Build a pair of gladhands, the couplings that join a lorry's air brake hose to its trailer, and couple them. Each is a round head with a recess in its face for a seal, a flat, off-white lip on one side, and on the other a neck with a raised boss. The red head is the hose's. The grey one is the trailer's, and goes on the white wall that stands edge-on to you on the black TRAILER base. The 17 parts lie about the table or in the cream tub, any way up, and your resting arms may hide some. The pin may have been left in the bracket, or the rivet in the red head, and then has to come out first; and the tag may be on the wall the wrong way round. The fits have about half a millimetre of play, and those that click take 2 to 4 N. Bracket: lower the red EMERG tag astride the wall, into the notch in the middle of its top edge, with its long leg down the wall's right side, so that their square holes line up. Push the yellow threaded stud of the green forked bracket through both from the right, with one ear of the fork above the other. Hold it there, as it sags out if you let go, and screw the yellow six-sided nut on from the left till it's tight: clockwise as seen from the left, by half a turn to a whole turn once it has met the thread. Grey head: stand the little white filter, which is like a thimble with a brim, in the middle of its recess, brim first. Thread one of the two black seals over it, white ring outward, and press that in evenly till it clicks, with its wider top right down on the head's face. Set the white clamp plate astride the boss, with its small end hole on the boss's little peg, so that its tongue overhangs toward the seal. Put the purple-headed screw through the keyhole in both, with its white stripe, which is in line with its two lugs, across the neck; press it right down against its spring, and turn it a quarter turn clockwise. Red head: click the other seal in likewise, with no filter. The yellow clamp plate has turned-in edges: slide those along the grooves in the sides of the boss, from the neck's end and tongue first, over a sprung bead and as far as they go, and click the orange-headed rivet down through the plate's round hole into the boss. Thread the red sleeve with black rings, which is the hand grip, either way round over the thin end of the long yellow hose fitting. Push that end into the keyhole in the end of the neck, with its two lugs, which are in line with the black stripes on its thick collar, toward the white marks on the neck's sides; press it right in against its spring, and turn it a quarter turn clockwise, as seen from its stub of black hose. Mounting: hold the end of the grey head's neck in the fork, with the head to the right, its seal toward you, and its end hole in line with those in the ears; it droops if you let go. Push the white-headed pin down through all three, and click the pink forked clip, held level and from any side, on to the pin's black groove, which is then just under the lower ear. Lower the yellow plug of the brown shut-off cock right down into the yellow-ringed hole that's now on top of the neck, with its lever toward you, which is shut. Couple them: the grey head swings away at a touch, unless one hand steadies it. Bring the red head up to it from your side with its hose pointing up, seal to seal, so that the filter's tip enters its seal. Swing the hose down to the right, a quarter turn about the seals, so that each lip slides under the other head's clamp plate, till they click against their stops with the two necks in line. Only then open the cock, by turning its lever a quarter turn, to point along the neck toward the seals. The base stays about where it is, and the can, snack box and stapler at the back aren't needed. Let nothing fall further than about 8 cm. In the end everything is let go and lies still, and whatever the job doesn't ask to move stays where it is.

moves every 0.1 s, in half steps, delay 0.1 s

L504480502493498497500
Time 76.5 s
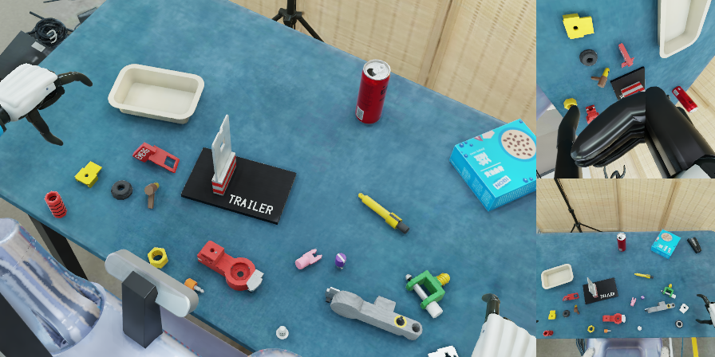C557 R574740337461567563551459576106e557666259 L411734438568573503541459581105e356660385

L506458506488496496500
L520502521476490491494
L532556532462486488495
L537590529461488486469
L535596530468490489471
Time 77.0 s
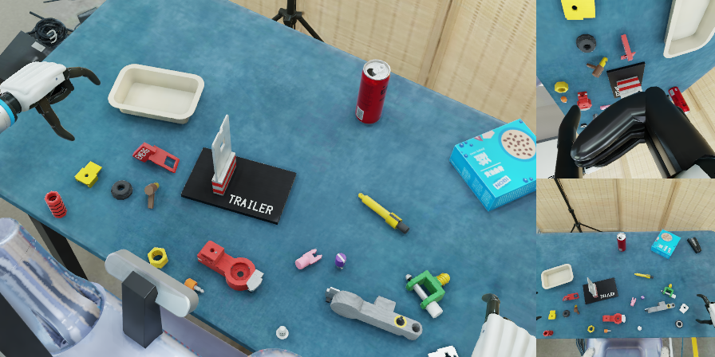C557 R574740337461567563551459576106e557666259 L415738442574567493532475591092e359657388

L535602526470490490462
L536598525473490491472
L538600519474490492478
L542600514477492493488
L536578506488496496500
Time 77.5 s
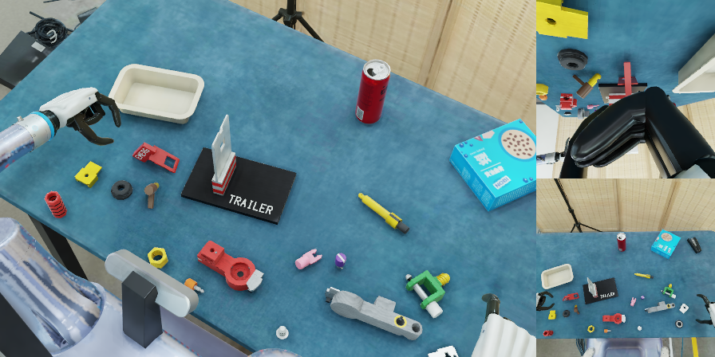C557 R574740337461567563551459576106e557666259 L424764448580557484521497598030e367673395

L528558499
L514528501
L506508501
L500498504
hold
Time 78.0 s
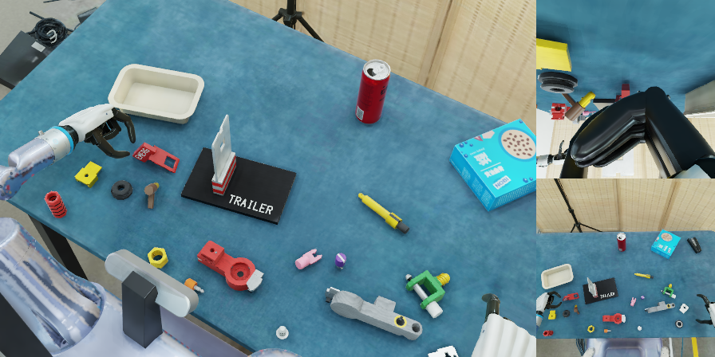C557 R574740337461567563551459576106e557666259 L428774448581556483520500598027e372683395

hold
L507512500
L513526499
L517530497
L515526498
L513520499
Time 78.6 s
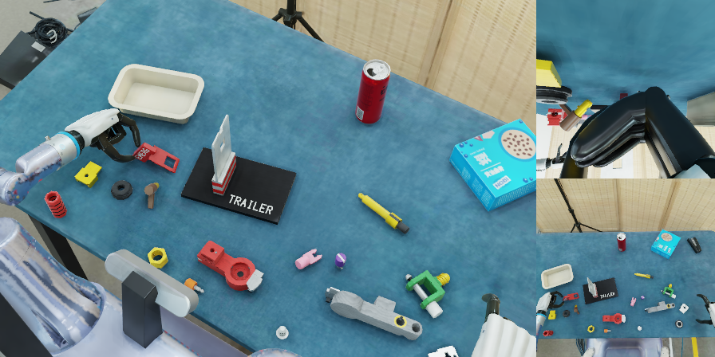C557 R574740337461567563551459576106e557666259 L431778448581556483520500598027e374687395

L511518498
L507510500500500500490
L506506499500502500490
L504502500500500500491
L502504499500500500495
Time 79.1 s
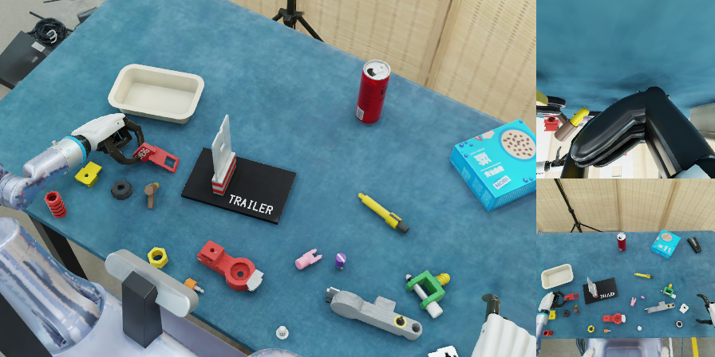C557 R574740337461567563551459576106e557666259 L433781448581556483520500598015e376691394

L502502499500500500491
L502502499500500500493
hold
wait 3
L499472498
L499442498
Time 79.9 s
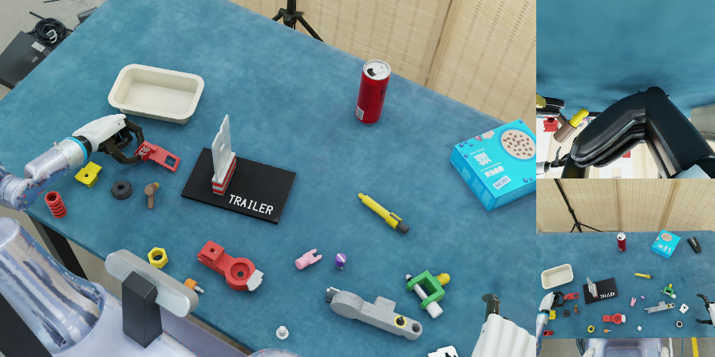C557 R574740337461567563551459576106e557666259 L433781448581556483521500598009e376690395

L517418524506500501496
L535410542508500502496
L563414553513498502496
L572426556515498505496
L588428547513498506496
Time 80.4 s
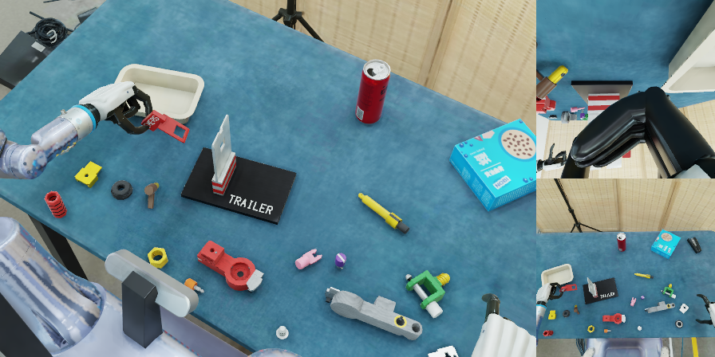C557 R574740337461567563551459576106e557666259 L441763456579561487520494598009e377677401

L590428543512498509496
L597432525510498513496
L599432516510498517496
L602434494509498523496
L601434480509498530496
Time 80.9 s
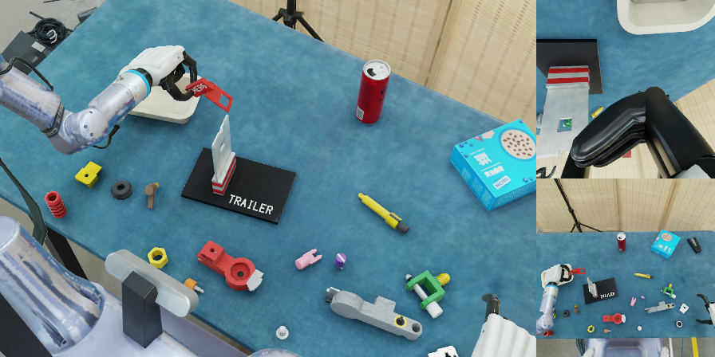C557 R574740337461567563551459576106e557666259 L464746463568573495521487597009e396667409

L590438452505500539496
L578440436504502545496
L546448422503504550496
L521456416504504552496
L486470417504504552496
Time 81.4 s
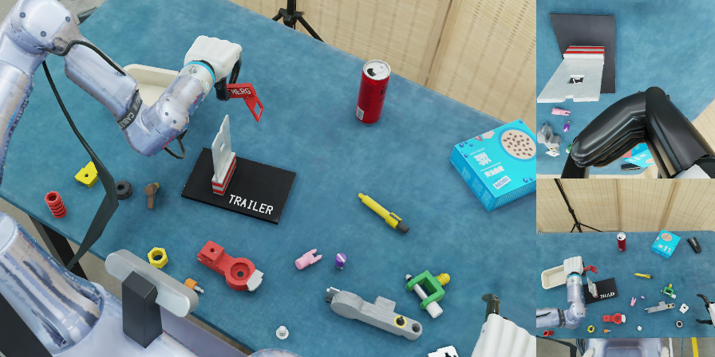C557 R574740337461567563551459576106e557666259 L481733449532595498528493596009e425652408

L461478418505504553496
L455504453503502536496
L466524483501502513496
L474520500501500506496
L489506502
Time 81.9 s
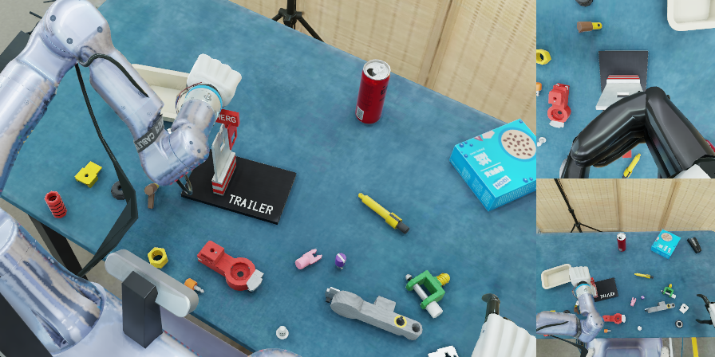C557 R574740337461567563551459576106e557666259 L473733436501600500531500595009e437649403

hold
hold
hold
L494500501
L487502501504502502496
L483504503
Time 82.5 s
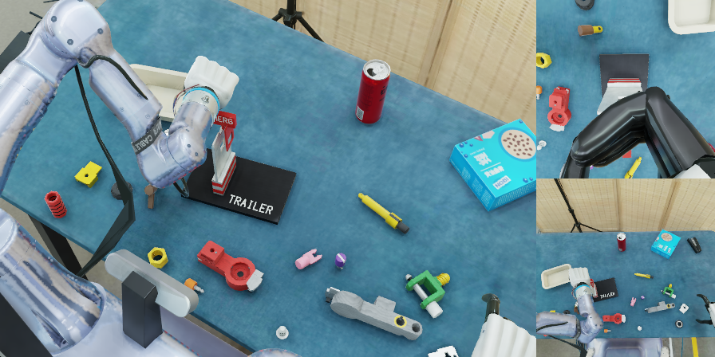C557 R574740337461567563551459576106e557666259 L472733436501600501532499595009e437649403

L484504501504502502496
L491506501
L496510500
L498510501
L498510501
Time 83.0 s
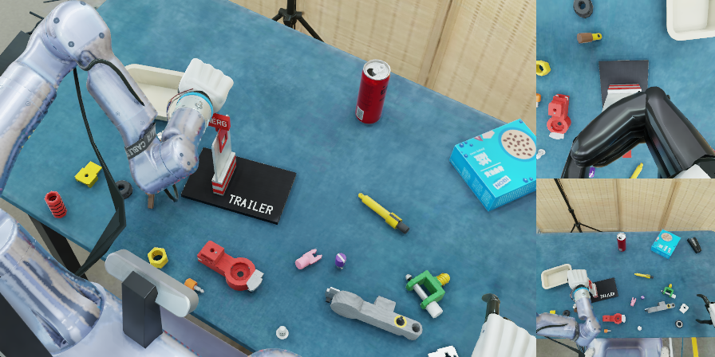C557 R574740337461567563551459576106e557666259 L470735436499600503533498594009e437651403

L501510502
L501510502
L500510500
L500510500
L500510500
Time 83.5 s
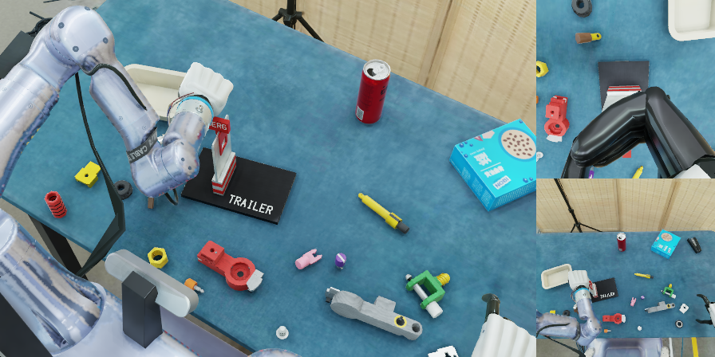C557 R574740337461567563551459576106e557666259 L470737436499600503533498594009e437653403

L500512500
L500508500
hold
hold
hold
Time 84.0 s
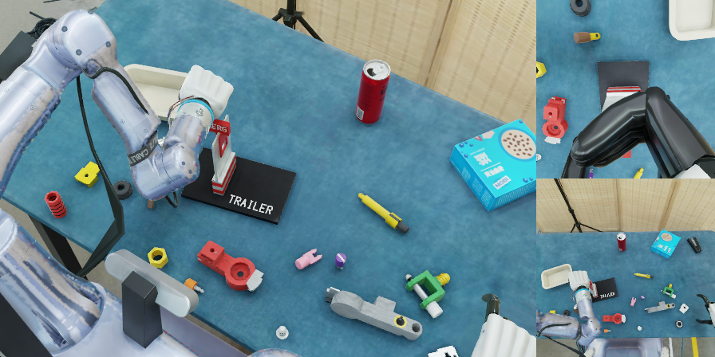C557 R574740337461567563551459576106e557666259 L470739436499600503533497594009e437654403

L500500500498500501514
L500498500498502501506
L500498500497500499519
L502494499500500500518
L502494499500500500510
L500496500
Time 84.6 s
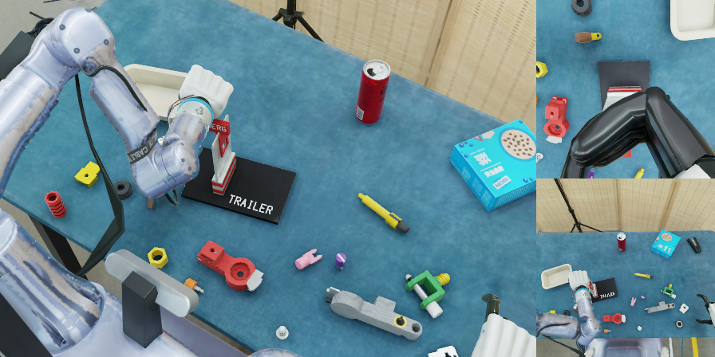C557 R574740337461567563551459576106e557665259 L470738436499600502533498594020e437653403

hold
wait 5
R500478504498494492500 L500468500
R499458510494488487500 L502438499
R498468527489476471500 L473436514498512497506
R498492539485468460500 L439448523493522493506
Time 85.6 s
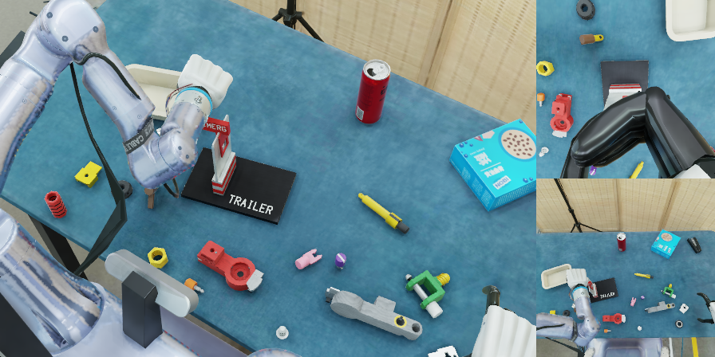C557 R574735339463572558543458580106e558661260 L469730436500600501536499593021e432648404

R493516549482464459493 L404492535491524494508
R493528554481464458493 L397532538491526494507
R492540559484464458487 L387558534489526497507
R492546564484464458489 L388558536489524497506
R490554565482464459486 L410548530492520498505
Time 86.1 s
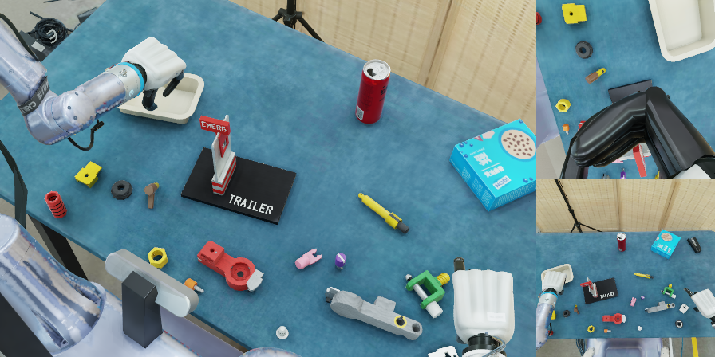C557 R574741352481591536499463593093e562661271 L447733445506600493556502583027e398639406

R489556566482464459490 L431540521496514500500
R490562565481464458487 L469522510498508501500
R490564565482464459490 L486508504
R493574558482464459500
R494582555483464457500
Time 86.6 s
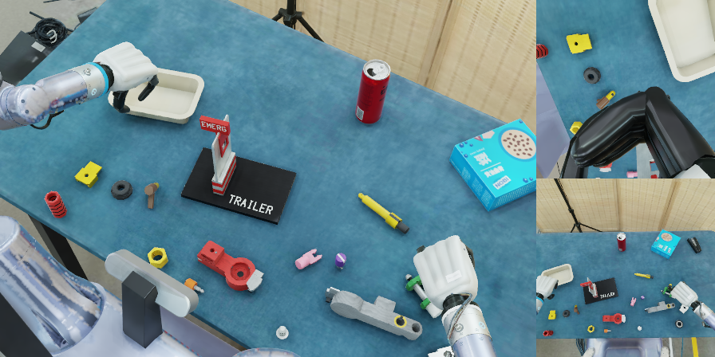C557 R573756368509598519459487590070e563668287 L436740448506599490563504577027e384640403

R496576535490478476500
R495564519497492495500
R499536506
R494512501
hold
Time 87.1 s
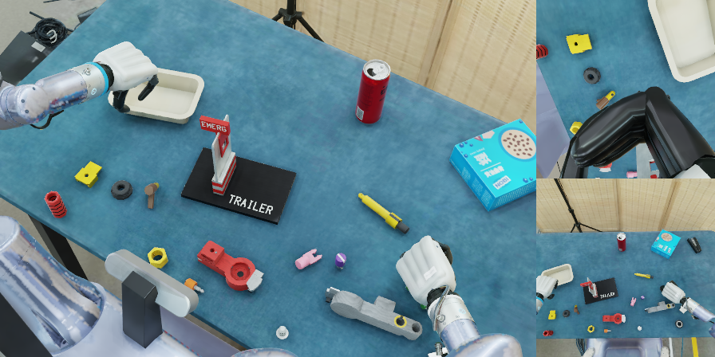C557 R573770375522596515447499585070e560680297 L436739449506599490563504577028e384640403

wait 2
R503516501
R503530501
R500534500
R498530501
R499526503
